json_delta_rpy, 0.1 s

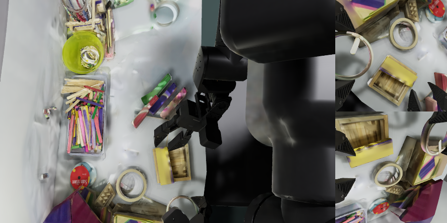R 185 95 82, 50 49 -71, 86 -18 48, 42. L 125 285 107, 24 -24 -94, -71 -70 0, 86. Camera 171 161 1131, 1 -15 -99, -100 -5 0

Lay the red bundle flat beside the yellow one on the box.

{"right": {"position": {"x": 6.8, "y": -8.5, "z": -0.8}, "rotation": {"roll": 0.7, "pitch": 2.9, "yaw": -2.2}, "grip": 0.38}, "left": {"grip": 0.67}}
